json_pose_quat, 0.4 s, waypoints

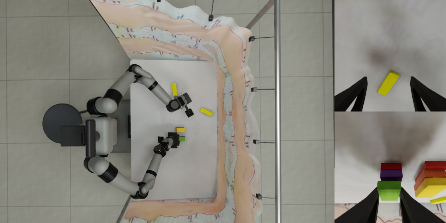R 431 -56 42, 49 1 -87, -1 100 0, 28. L 449 195 107, 0 0 -100, -86 -50 0, 59. Camera 373 119 1991, -1 1 -100, 100 0 -1
{"right": {"position": [0.431, -0.056, 0.042], "rotation": [0.254, -0.002, 0.967, 0.003], "gripper": 0.028}, "left": {"position": [0.449, 0.195, 0.107], "rotation": [0.002, 0.867, -0.498, -0.002], "gripper": 0.059}}

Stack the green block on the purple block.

{"right": {"position": [0.430, -0.053, 0.042], "rotation": [0.255, -0.006, 0.967, 0.008], "gripper": 0.000}, "left": {"position": [0.450, 0.195, 0.107]}}
